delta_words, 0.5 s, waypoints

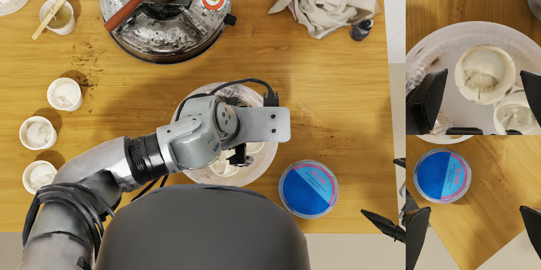R 259 647 32, -54 74 39, 59 0 81, 82. L 73 730 120, 41 91 0, 0 0 -100, 70. Camera 774, 0 99 17, 100 0 0

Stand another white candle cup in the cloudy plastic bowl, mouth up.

R right 0 open 1 L left 28 up 36 away 7 ccw 1 tipleft 1 open 1
